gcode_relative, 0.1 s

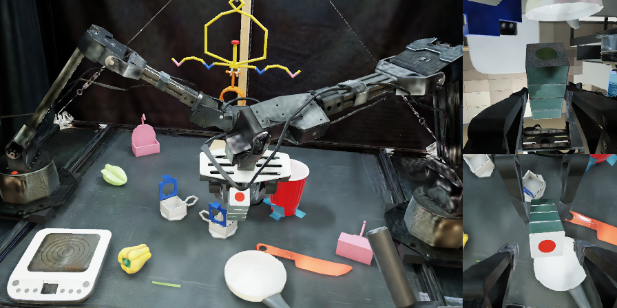R -142 -45 172, 51 11 -85, 17 -99 -3, 60. L -103 -39 139, -93 -15 -35, 17 -99 -2, 36. Camera -808 -98 618, 88 9 -47, 12 -99 4

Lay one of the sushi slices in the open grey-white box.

T1 G91 G1 X-0.3 Y-0.2 Z-0.3 A0.0 B0.0 C0.0 S60.2
T2 G91 G1 X0.0 Y0.0 Z0.0 A0.0 B0.0 C0.0 S0.0
